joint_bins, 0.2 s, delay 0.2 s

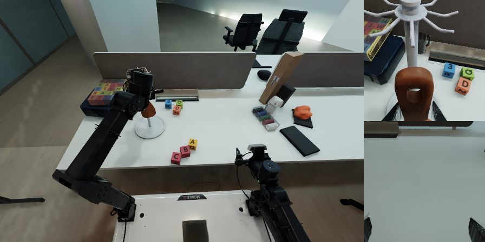R joints 6 7 8 -14 4 0, 238 -287 135, 97 4 -24, 4 -100 0, 85. L joints -26 84 104 -49 -33 -19, 406 217 386, 88 16 -44, 20 -98 4, 25. Camera -123 72 783, 66 -4 -75, -4 -100 2

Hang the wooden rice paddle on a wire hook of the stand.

128 128 128 128 128 128 248 132 135 135 129 131 130 0
